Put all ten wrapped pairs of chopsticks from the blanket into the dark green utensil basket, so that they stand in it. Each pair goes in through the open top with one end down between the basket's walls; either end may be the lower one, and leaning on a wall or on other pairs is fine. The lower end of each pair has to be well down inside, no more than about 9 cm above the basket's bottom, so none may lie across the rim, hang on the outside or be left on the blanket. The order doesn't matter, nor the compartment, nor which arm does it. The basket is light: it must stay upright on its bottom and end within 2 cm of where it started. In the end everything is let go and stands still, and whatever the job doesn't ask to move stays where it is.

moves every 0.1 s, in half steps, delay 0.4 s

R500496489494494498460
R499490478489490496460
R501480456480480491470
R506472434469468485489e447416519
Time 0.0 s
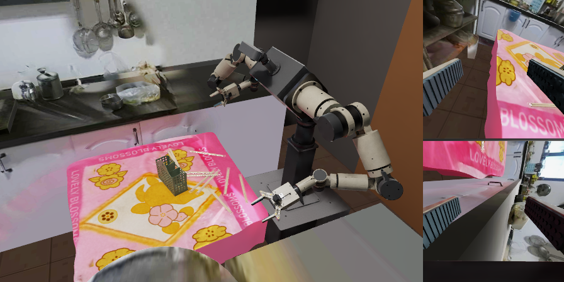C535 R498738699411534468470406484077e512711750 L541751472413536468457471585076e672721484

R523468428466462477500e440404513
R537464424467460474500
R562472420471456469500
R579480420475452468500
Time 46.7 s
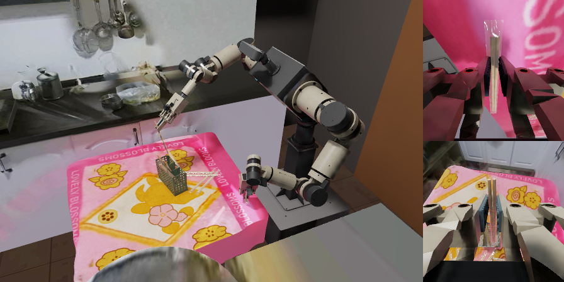C535 R433707571438565457443500582010e497678664 L540784532498595530400500492010e598735494

R496530501 L516498510500494500500
R499560504 L525498519500472500500
R505584504 L531500526500454500500
R509590505 L533502526500440500500
R508590507 L534502525500430500500
R506574506 L536502525502430501500e570516535
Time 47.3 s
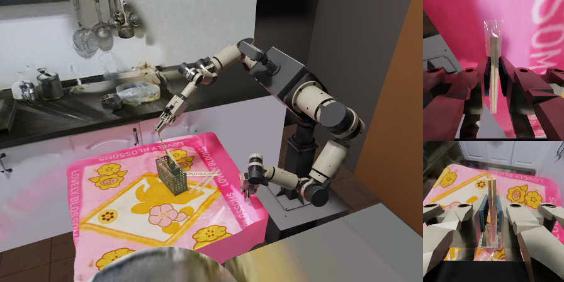C535 R432712571438565456443500582010e497681665 L543783533496595530401500485010e601736496

R507560505 L535500527502428501500e568510537
R503538503 L536500525500438500500
R501524503e499500502 L539502528500448500500
R502512501501502498513 L530502523500470500500
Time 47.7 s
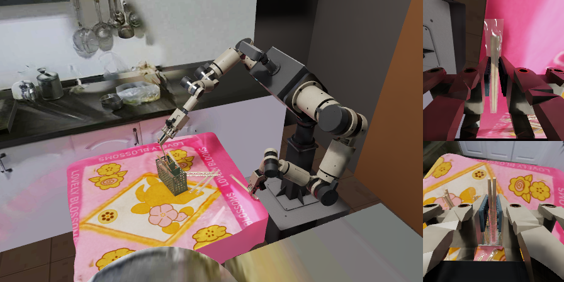C535 R433731572438565456443500582010e499691668 L549783539482595524420500440010e615741505

R500504500502500501513 L522502516503492499500
R507490505499504497509 L509502505500496500507
R512480513498508495500 L502502501500498500507
R519474530489522483500 L501508503500500500506
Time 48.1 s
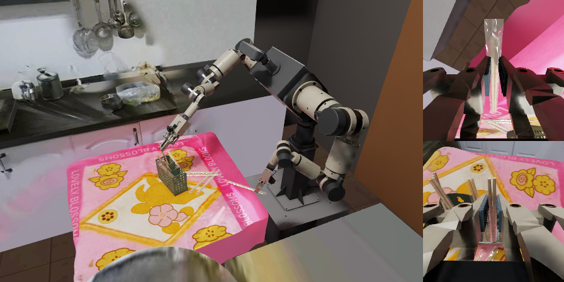C535 R434738572438565457443500582011e500694669 L557784544473595513454500411010e628742514

R525472549479538469500 L502516501
R519486560473548461515 L503510499
R512504568469556455515
R505516570469560455509 L500500500500500500493
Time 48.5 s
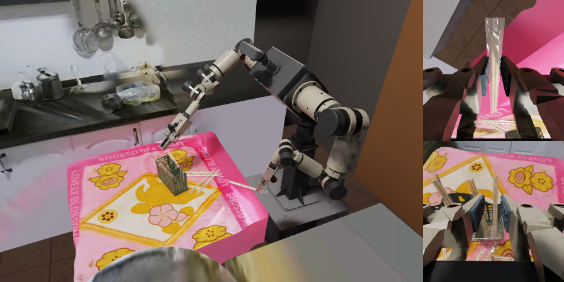C535 R436736575438567459449505586022e499694669 L558784545472595513457500410015e631742516

R501524568472560454500 L500500500500500500493
R499530563473560457500 L500500500500500500495
R497536563475564457500
R496542564477566456500
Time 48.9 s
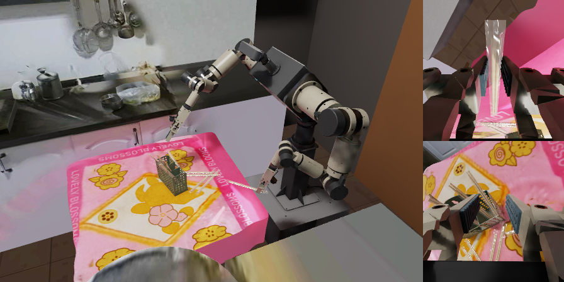C535 R440735589447578467492534594035e498696673 L558786545473595513457500410015e632742516

R495544562479566457500
R494548559481566457500
R492552559480566459500
R493558557482568460500
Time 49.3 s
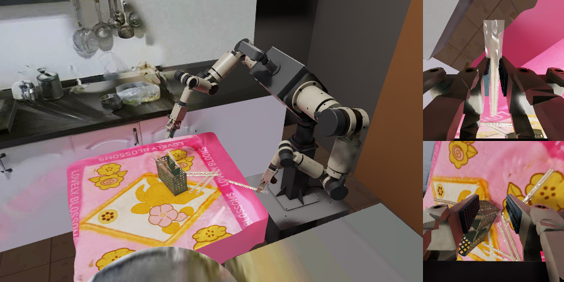C535 R440742603461588473549545575036e498701675 L558786545473595513457500410010e632742516

R493562555485568459500
R493560544485558463500
R492560533486550468500
R498546518489534477500
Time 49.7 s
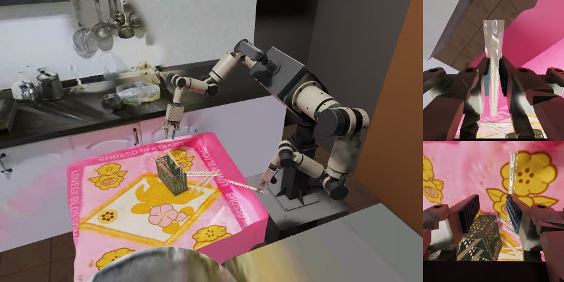C535 R439753617478594475591529530036e499704678 L558786545473595513457500410010e632742516

R500528506491518488500
R499514502495508496500e497506514
R499504502e496500511
hold
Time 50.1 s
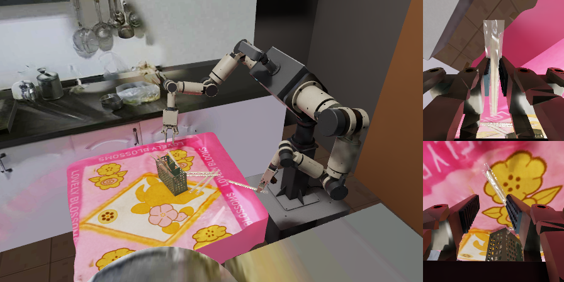C535 R437765625491595471599506490036e498705679 L558786545473595513457500410010e632742516

hold
hold
R500514494501500498494 L491490501499506502500
R500528489501500498494 L484478503497512503500
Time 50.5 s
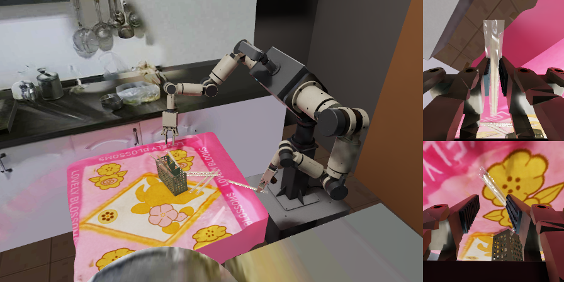C535 R437769626494595468598501482036e498707681 L558786545473595513457500410010e632742516

R501540485 L463454502490526511500
R502550484 L444434502484538516500
R501544485 L428422500479546518500
R500536487 L415416500473552522500
R501524492 L410416498469552523500e367462468
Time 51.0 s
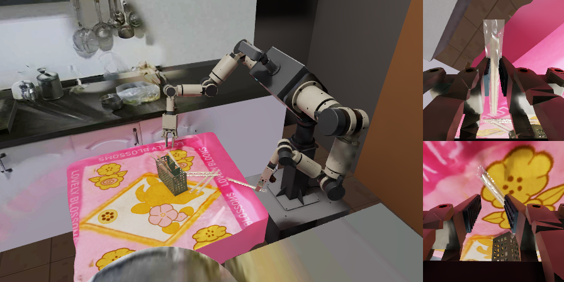C535 R437773624494595468598500482031e498706680 L556782546471595513450496413010e626742515

R500516494 L408418497467552520500e368450464
R508508503504500499500 L406420495463552521500
R516502510 L406422495461552520500
R528502516507500498500 L404422496460552518500
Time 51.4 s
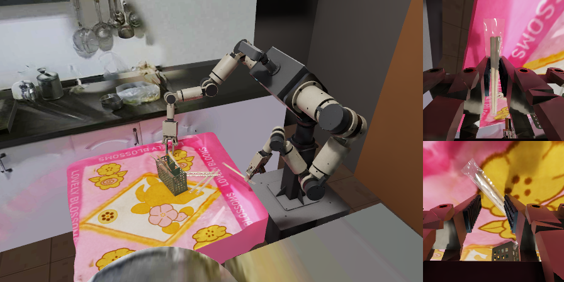C535 R437782621494595468598500482031e498705678 L540765546462592508424474440010e603739512

R541502523511500498500 L403422493458550517500
R547504518511500498500 L403424493456548516500e416408468
R550504515511500498500 L403424493454548516500e425404467
R545502510511500500500 L398424489450546514500
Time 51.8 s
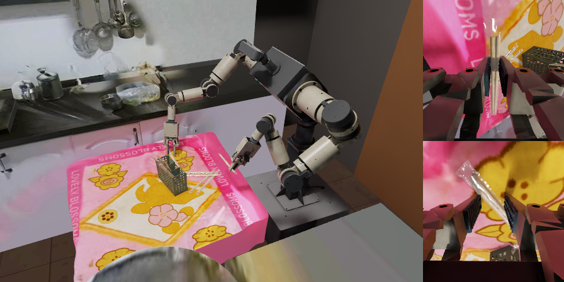C535 R440784623495596471598500482031e500707678 L520748545450587500414451486010e578725505

R539502505509500499500 L400430495449546514500
R528502504e506510508 L398432494449544512500
R516502502504500499500e503506510 L396432493447542511500
R508502503 L396436495445540510500e470418500
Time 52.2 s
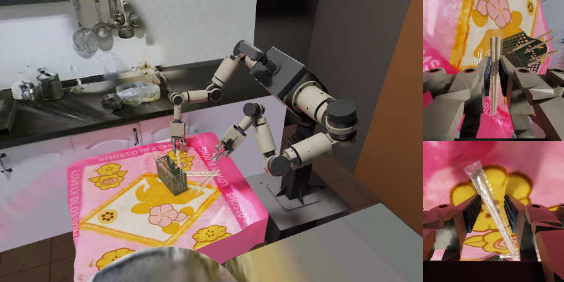C535 R450784627496598480598500482031e505713680 L498732543439579492425445537010e561707500

L394440494445538510500e477428505
L403452498453534513500
L413466499460528511500
L441482498472518507500
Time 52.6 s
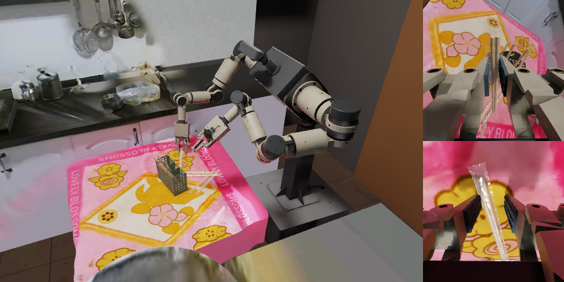C535 R455785627497599484598500482031e507715680 L475717542428568485450464578010e552690500

L466492501485510505500e503520516
L485498501494504504500e504524512
L501504503
L500500500
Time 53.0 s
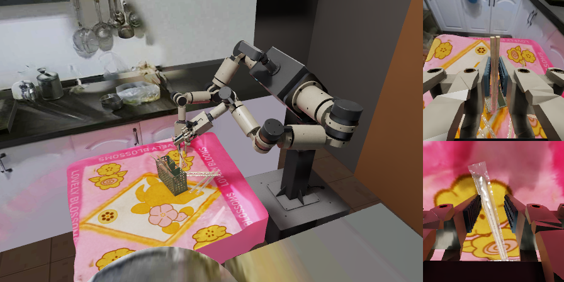C535 R455784627497599484598500482031e507715680 L455708542419556483473491596010e549680501

hold
hold
R498500499500490500500 L500510500
R498500499500480500500 L502518501
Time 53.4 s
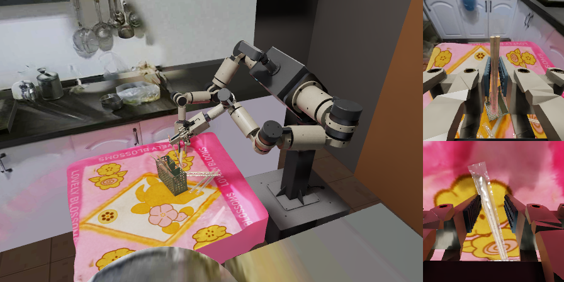C535 R455785627497599484598500482031e507715680 L451707542417553483476494597010e549682503

R497500501500478500494 L505550504
R497500501500478500494 L507580505e521570512
R498498499499488502500 L509592505e526582516
L512598508
R500502500500500500483 L509582505
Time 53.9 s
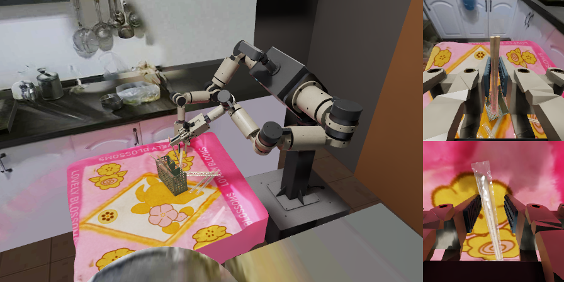C535 R455785627499599484600500492030e506714680 L452711543417553483476494597010e550685503

R500500500500500500483 L507562505
R500500500500500500490 L505540504e523542519
L504524501e522540521
L504516501
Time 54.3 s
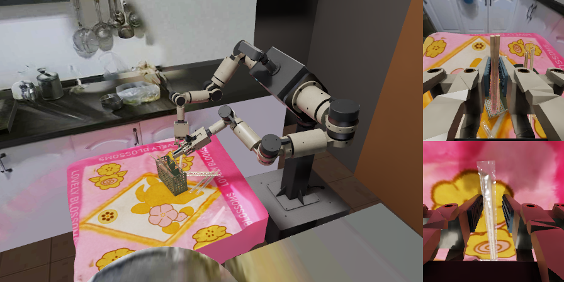C535 R455784627499599484600501499023e505714681 L453730544417553483476494597010e555699505

L500504500
hold
hold
hold
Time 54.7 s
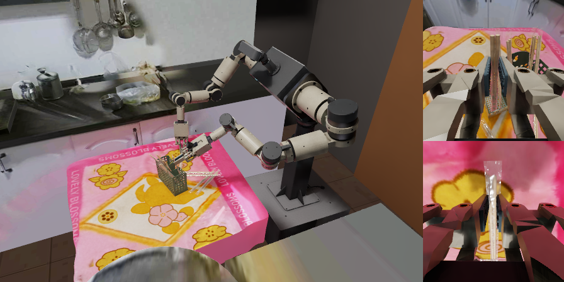C535 R455784627499599484600501499010e504714681 L454738544417553483476494597010e559706508

R501500498500508500500 L501502503498500499513
R501500496498516499500 L499502502498500499513
R506500489498536499500 L508494503504498495509
R510500484500554500500 L515488505507496492500e503504516
R522500480500564500500 L531480515522484486500e496494528
